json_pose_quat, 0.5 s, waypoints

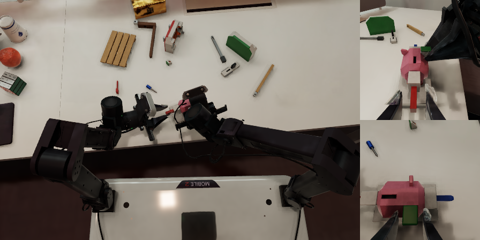R 285 1 82, 67 23 -71, 34 -94 1, 27. L 280 100 75, 31 -92 -25, -95 -32 2, 29. Camera -36 55 902, 33 0 -95, -3 -100 -1
{"right": {"position": [0.285, 0.001, 0.082], "rotation": [0.062, -0.910, -0.159, -0.377], "gripper": 0.027}, "left": {"position": [0.280, 0.100, 0.075], "rotation": [0.363, 0.647, -0.456, 0.492], "gripper": 0.029}}

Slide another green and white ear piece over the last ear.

{"right": {"position": [0.261, -0.007, 0.111], "rotation": [0.065, -0.907, -0.157, -0.386], "gripper": 0.028}, "left": {"gripper": 0.030}}
